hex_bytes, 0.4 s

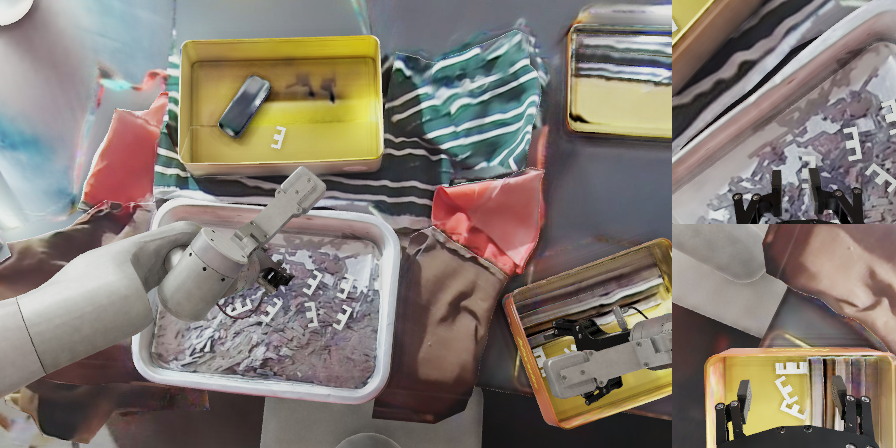R 303 898 4, -38 91 -14, -34 0 94, 69. L -95 936 146, 17 96 23, 77 1 -64, 22. Camera 1000, 0 98 21, 100 0 0

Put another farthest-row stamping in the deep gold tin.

8008008008008008000257A683D8177EC7F081DADB
